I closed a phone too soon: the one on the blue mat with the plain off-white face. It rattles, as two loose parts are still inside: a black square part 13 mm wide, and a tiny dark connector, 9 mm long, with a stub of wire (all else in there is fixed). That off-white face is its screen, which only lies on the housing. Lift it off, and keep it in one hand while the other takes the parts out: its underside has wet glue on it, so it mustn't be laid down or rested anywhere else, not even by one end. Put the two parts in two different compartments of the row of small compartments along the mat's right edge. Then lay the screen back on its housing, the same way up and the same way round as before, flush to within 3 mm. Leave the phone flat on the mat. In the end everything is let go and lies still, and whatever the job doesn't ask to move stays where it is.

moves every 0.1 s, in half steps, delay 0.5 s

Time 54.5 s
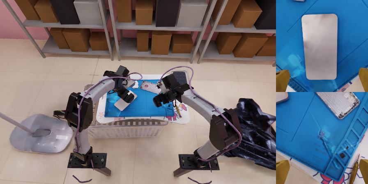C557 R533703374479590538588500548093 L474711383516597518574501433094

L502494499
L502496499
hold
hold
hold
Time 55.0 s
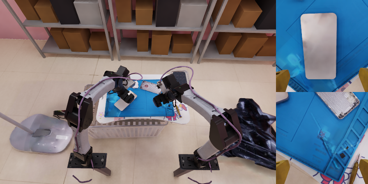C557 R533703374479590538588500548093 L474710383516597518574501433094

hold
hold
hold
hold
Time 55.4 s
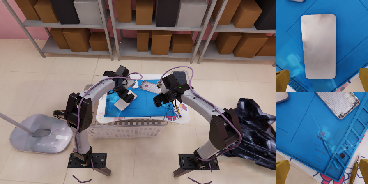C557 R533703374479590538588500548093 L474710383516597518574500433094

hold
hold
hold
hold
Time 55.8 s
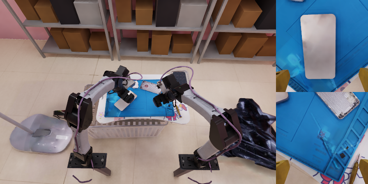C557 R533703374479590538588500548093 L474710383516597518574500433094

hold
hold
hold
hold
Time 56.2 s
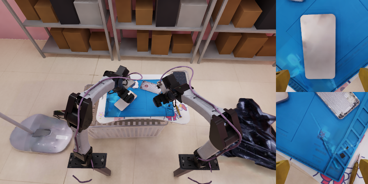C557 R533703374479590538588500548093 L474710383516597518574500433094

done
